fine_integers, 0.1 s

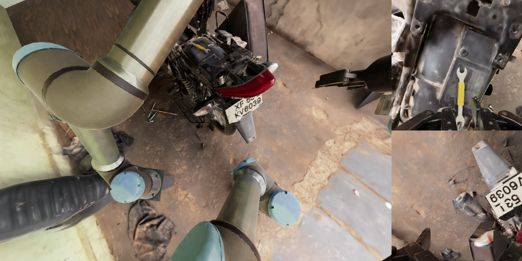R 376 -365 883, 47 -1 -88, -1 100 -2, 87. L 635 60 864, -1 1 -100, -86 52 1, 27. Camera 77 3 1220, 32 8 -94, 11 -99 -5
37638,-36469,88269,-212,26472,-231,8747,63465,5960,86357,15390,-27328,-165,2652

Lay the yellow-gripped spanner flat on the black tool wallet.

37638,-36470,88271,-212,26472,-231,8748,63679,6298,82465,15216,-27470,-28,2596
